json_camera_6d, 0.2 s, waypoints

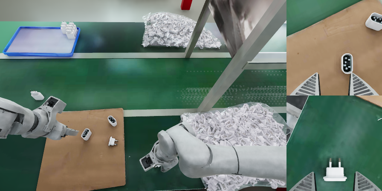R 69 289 710, -5 53 85, -48 -76 45, 61. L -314 150 694, 6 30 95, 93 34 -17, 49. Camera 810, 4 -53 -85
{"right": {"position": [0.069, 0.289, 0.710], "rotation": [-0.877, 0.384, -0.289, -0.478, -0.757, 0.446], "gripper": 0.061}, "left": {"position": [-0.314, 0.150, 0.694], "rotation": [0.372, -0.891, 0.260, 0.926, 0.337, -0.167], "gripper": 0.049}}

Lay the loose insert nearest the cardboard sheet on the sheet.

{"right": {"position": [0.065, 0.298, 0.722], "rotation": [-0.877, 0.383, -0.289, -0.477, -0.757, 0.447], "gripper": 0.062}, "left": {"position": [-0.314, 0.150, 0.694], "rotation": [0.372, -0.891, 0.261, 0.926, 0.337, -0.169], "gripper": 0.050}}
